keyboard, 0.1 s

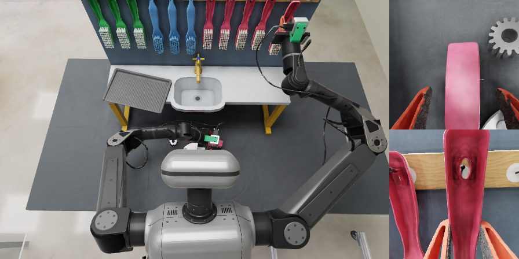R 316 572 658, 0 -18 98, 100 1 0, 25. L 99 1123 436, 57 81 12, -16 26 -95, 59. Camera 1172, 1 91 41, 100 -1 0

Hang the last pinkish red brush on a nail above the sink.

R> d1 r1 w1 x25 L> d3 f3 w1
